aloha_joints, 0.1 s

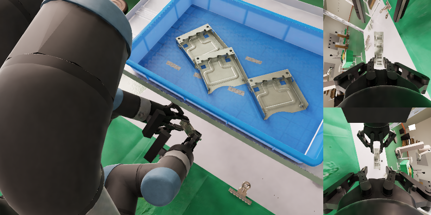R joints -222 -47 134 -198 -42 -137, 551 -328 115, 67 39 -63, 67 4 74, 59. L joints -235 -27 100 -213 -70 52, 600 -232 67, 69 -40 -60, -67 -4 -74, 28. Camera 249 -602 846, 35 48 -80, 81 -58 0
[-4.105, -0.470, 1.737, -3.714, -1.222, 0.912, 0.33, -3.881, -0.813, 2.346, -3.449, -0.730, -2.387, 0.69]

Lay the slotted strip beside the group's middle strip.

[-4.105, -0.470, 1.737, -3.714, -1.222, 0.912, 0.00, -3.849, -0.788, 2.320, -3.472, -0.751, -2.359, 0.69]
